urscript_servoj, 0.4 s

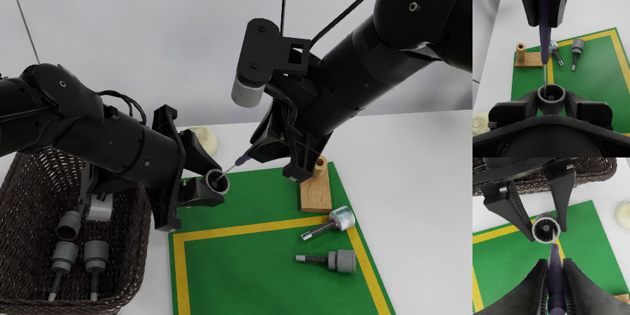R joints 22 96 -80 24 52 -65, 367 -87 232, 29 49 -82, 94 -30 16, 10. L joints -29 114 -85 -50 43 -76, 387 -30 157, 18 -66 -73, -96 4 -28, 32. Camera 5 -9 583, 70 -10 -71, -14 -99 0
servoj([0.3901, 1.6742, -1.3910, 0.4224, 0.9082, -1.1326]) # right
rq_move(229) # right
servoj([-0.5029, 1.9834, -1.4906, -0.8768, 0.7586, -1.3333]) # left
rq_move(172) # left

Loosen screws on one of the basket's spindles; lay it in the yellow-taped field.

servoj([0.3876, 1.6820, -1.3905, 0.4205, 0.9121, -1.2071]) # right
rq_move(255) # right
rq_move(255) # left
